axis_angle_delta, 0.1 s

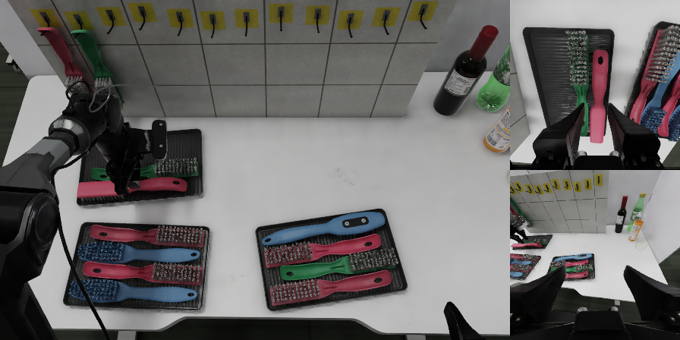R 102 -283 259, 86 16 -48, 13 -99 -10, 99. L 383 279 74, 0 0 -100, -99 -12 0, 38. Camera -6 -2 853, 46 4 -89, 3 -100 -3

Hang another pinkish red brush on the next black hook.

right position: 0.0 0.0 0.0
left position: -0.5 -0.1 -0.3; rotation: -0.12 0.81 -0.57 1.1; gripper: 3.8
